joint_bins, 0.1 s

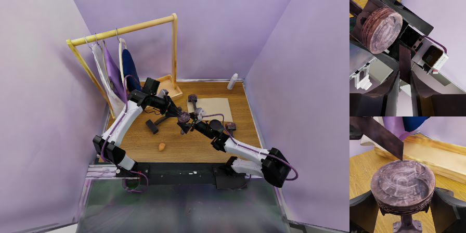R joints 46 64 29 38 -9 0, 249 -10 244, 58 82 4, 82 -58 -1, 70. L joints -28 90 96 -59 50 -68, 231 14 336, -2 -85 -52, 39 -48 78, 16. Camera -143 40 976, 49 0 -87, -1 -100 0

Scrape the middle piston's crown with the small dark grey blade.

128 128 128 128 128 128 90 128 128 128 128 128 128 0
